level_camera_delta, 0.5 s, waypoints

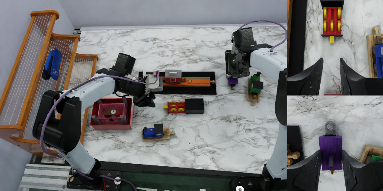R 278 828 551, 1 89 46, 100 2 -4, 38. L -53 794 433, 77 63 -3, -3 -1 -100, 30. Camera 865, -10 86 50, 99 12 0

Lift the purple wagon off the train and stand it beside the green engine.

R499504499500499501462 L500500500500500500500
